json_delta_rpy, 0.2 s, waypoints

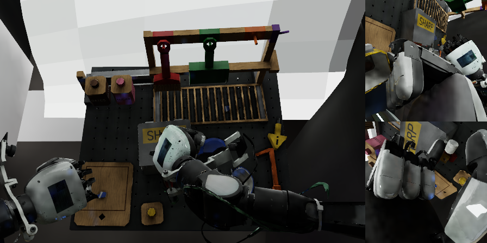R 389 -45 122, -20 -8 -98, -72 -67 20, 33, tips 51 108 74, 54 50 79, 28 80 14, 41 79 -2, 54 79 -14. L 341 237 151, 0 1 -100, 42 -91 -1, 46, tips 38 -110 75, 38 -37 78, 23 -73 15, 37 -72 0, 53 -72 -12. Camera 147 -12 851, 43 0 -90, -4 -100 -2

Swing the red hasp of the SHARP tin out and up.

{"right": {"position": {"x": -15.3, "y": 17.1, "z": 3.3}, "rotation": {"roll": -1.0, "pitch": 1.1, "yaw": 9.6}, "grip": 0.31}, "left": {"position": {"x": 0.1, "y": 0.2, "z": 0.9}, "rotation": {"roll": -0.3, "pitch": 0.0, "yaw": -0.4}, "grip": 0.00, "thumb": {"thumb_x": 0.0, "thumb_y": -0.1, "thumb_z": 0.0}}}
